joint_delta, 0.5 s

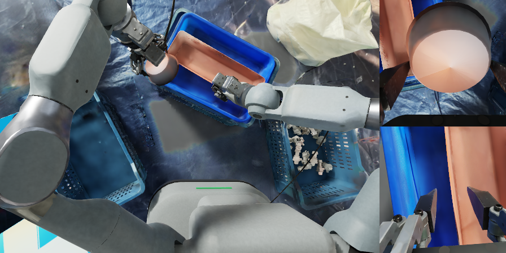R joints -135 -70 76 106 110 -26 21, 474 17 324, 33 26 -91, 85 -50 16, 38. L joints 118 51 -63 -72 -52 -30 75, 503 241 485, -18 -35 -92, -79 61 -8, 92. Camera 297 218 1253, 1 -11 -99, 0 -99 11

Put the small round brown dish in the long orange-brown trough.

R514697489451486572151502 L578441445506292492485459
